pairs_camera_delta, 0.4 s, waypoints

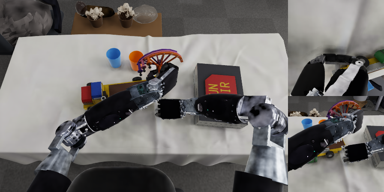R 78 73 802, -34 11 94, -94 2 -34, 0, tips 27 31 139, 16 53 137, 2 26 75, -14 30 76, -32 34 79. L 59 -92 699, -8 -58 81, 100 -8 4, 19, tips -16 28 139, -5 71 136, 6 33 70, 22 35 69, 39 39 69. Camera 772, 0 -42 -91

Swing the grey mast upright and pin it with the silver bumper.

R: position x=-3 y=-11 z=+3 rotation rx=+0.9 ry=-0.4 rz=+0.6 thumb thumb_x=+0 thumb_y=+0 thumb_z=+0 index index_x=+0 index_y=+0 index_z=+0 | L: position x=+0 y=+2 z=+3 rotation rx=-0.4 ry=-0.3 rz=+0.1 grip=-19 thumb thumb_x=+0 thumb_y=+0 thumb_z=+0 index index_x=+0 index_y=-1 index_z=+0
